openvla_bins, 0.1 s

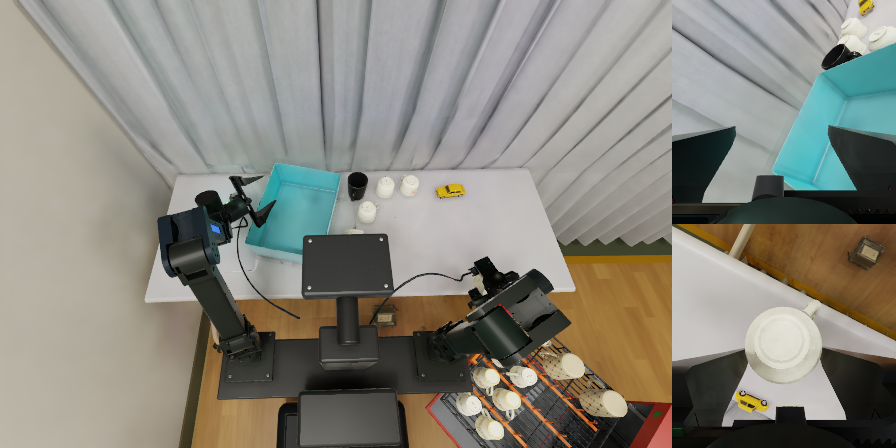R 453 188 915, 14 1 99, -88 45 12, 64. L -210 -103 946, 71 -53 46, 34 83 44, 84. Camera 993, 0 -47 -88

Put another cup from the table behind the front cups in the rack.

134 138 124 122 131 127 70 128 128 128 128 128 128 255
